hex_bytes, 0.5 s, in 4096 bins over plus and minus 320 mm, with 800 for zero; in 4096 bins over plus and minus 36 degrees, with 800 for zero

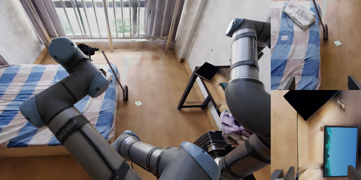R 636 519 616, 6 100 7, 100 -7 5, 88. L -215 484 475, -3 87 49, 100 0 6, 88. Camera 769, 1 77 63, 100 -1 0

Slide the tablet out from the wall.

78A95489286C79C80D002800800800800800800000
